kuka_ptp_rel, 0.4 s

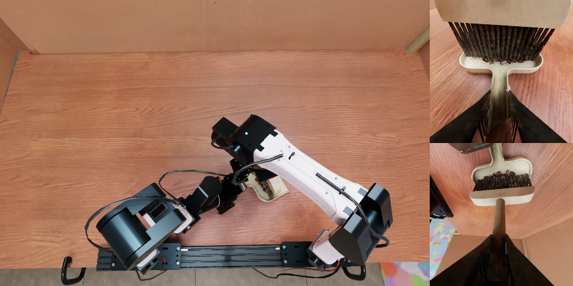R joints 46 100 87 -92 28 -58, 239 -114 195, 19 -48 -86, 95 31 3, 20. L joints -49 100 14 49 11 9, 200 -26 24, 38 -72 -58, -89 -46 -1, 26. Camera 20 52 897, 36 -1 -93, -1 -100 0

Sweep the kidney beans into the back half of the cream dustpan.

R: PTP_REL {A1 0.02, A2 0.01, A3 -0.04, A4 0.11, A5 -0.26, A6 -0.10}
R: GRIP(0.0)
L: PTP_REL {A1 0.00, A2 0.00, A3 0.00, A4 -0.01, A5 0.00, A6 0.05}
L: GRIP(0.0)
